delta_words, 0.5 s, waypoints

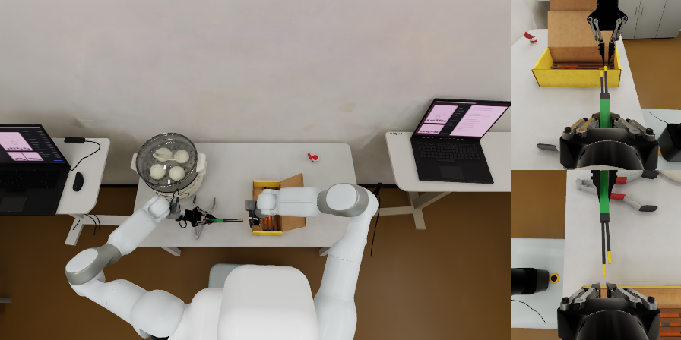R -19 1307 351, -25 97 0, 0 0 100, 13. L -190 1310 357, 79 61 0, 0 0 -100, 18. Camera 1413, 0 90 43, 100 0 0

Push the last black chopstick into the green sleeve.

R left 3 down 10 away 1 tipaway 0 close 13 L right 0 tipaway 0 close 18
